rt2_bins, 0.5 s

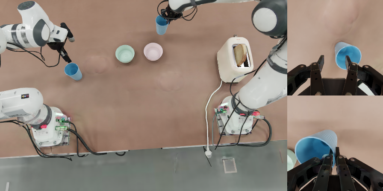R 518 -191 149, -1 17 -98, 0 -99 -17, 4. L 316 401 147, -13 -7 -99, -84 -52 15, 50. Camera -220 -9 1079, 29 -1 -96, -6 -100 -1

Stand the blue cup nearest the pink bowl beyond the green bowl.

0 127 155 114 129 128 128 254 128 128 128 128 128 127 105
